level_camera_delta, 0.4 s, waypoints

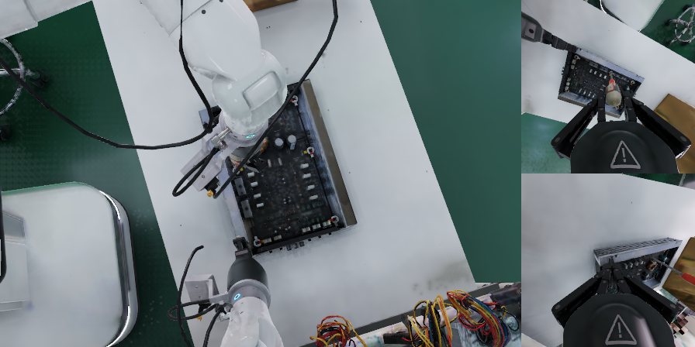R -30 1289 69, -5 91 41, -26 -41 87, 0. L -40 1146 230, -7 100 0, -67 -5 74, 28. Camera 1354, 0 99 17, 100 0 0

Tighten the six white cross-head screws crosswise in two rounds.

R498503498500500500500 L502499501499518500472
